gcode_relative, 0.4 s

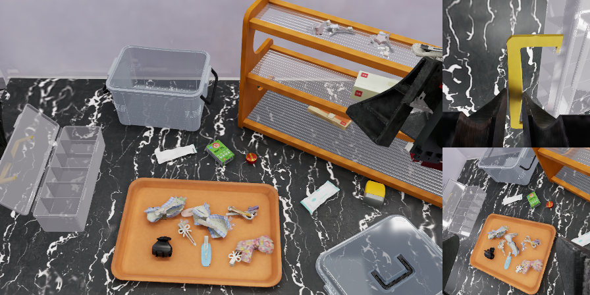R 261 -205 362, 88 43 -21, 28 -82 -49, 92. L 410 425 91, 21 -38 -90, 0 -92 39, 13. Camera -115 -3 734, 65 0 -76, 1 -100 0

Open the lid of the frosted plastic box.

T2 G91 G1 X-0.1 Y0.7 Z0.2 A0.3 B0.1 C0.0 S26.0
